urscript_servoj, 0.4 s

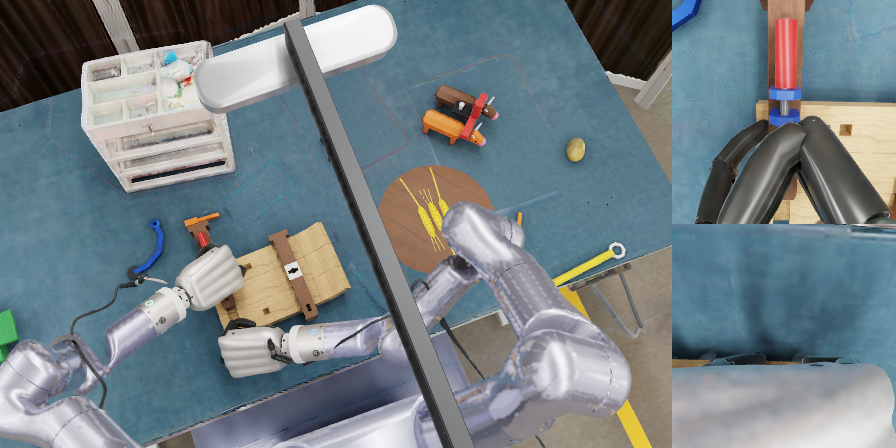R joints 66 -115 6 -83 -66 41 -91, 266 119 26, 34 3 -94, -8 100 0, 33, tips -14 96 116, -32 119 142, -31 74 86, -43 74 67, -58 71 57. L joints -57 -90 16 -64 103 61 32, 391 129 46, 17 0 -98, 8 -100 2, 23, tips 19 96 115, 44 113 140, 34 77 77, 47 83 63, 62 81 51. Camera -24 59 1262, 33 -12 -94, -35 -94 0
servoj([1.1455, -2.0021, 0.1032, -1.4555, -1.1506, 0.7080, -1.5960]) # right
rq_move(167) # right
set_thumb([-0.014, 0.096, 0.116]) # right
set_index([-0.032, 0.119, 0.142]) # right
set_middle([-0.031, 0.074, 0.086]) # right
set_ring([-0.043, 0.074, 0.067]) # right
set_little([-0.058, 0.071, 0.057]) # right
servoj([-0.9968, -1.5747, 0.2863, -1.1092, 1.7972, 1.0689, 0.5672]) # left
rq_move(192) # left
set_thumb([0.019, 0.096, 0.115]) # left
set_index([0.044, 0.113, 0.140]) # left
set_middle([0.034, 0.077, 0.077]) # left
set_ring([0.047, 0.083, 0.063]) # left
set_little([0.062, 0.081, 0.051]) # left

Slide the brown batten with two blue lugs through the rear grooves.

rq_move(170) # right
set_thumb([-0.014, 0.095, 0.116]) # right
servoj([-0.9763, -1.5556, 0.2822, -1.1869, 1.7861, 1.0623, 0.6356]) # left
rq_move(255) # left
set_index([0.044, 0.113, 0.141]) # left
